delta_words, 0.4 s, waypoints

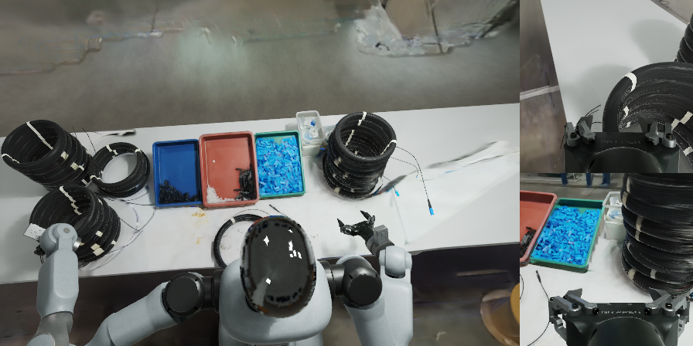R 346 1184 448, -26 57 78, 95 0 32, 102. L -841 1136 334, -68 70 22, 30 -1 95, 72. Camera 1371, -1 88 48, 100 2 0

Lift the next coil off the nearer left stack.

L left 2 down 6 tipaway 0 close 41
